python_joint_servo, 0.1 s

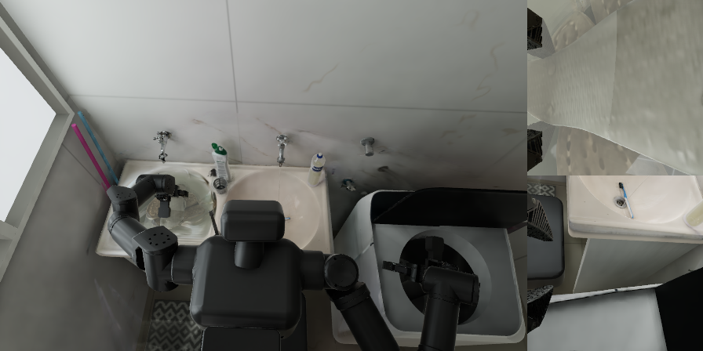R joints 70 -29 -77 -130 -49 70 53, 115 -496 194, 40 33 -86, -1 -93 -36, 51. L joints -58 48 -91 -55 -85 -34 -10, 493 416 -87, 31 1 -95, 0 100 1, 66. Camera -196 -38 1363, 49 1 -87, 4 -100 1
right.servo_j([1.226, -0.512, -1.347, -2.277, -0.862, 1.229, 0.927])
right.gripper.move(0.051)
left.servo_j([-1.010, 0.838, -1.590, -0.963, -1.478, -0.589, -0.167])
left.gripper.move(0.066)

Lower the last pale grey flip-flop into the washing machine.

right.servo_j([1.124, -0.500, -1.400, -2.392, -1.017, 1.381, 0.895])
right.gripper.move(0.052)
left.servo_j([-1.050, 0.982, -1.552, -1.204, -1.412, -0.640, -0.292])
left.gripper.move(0.025)
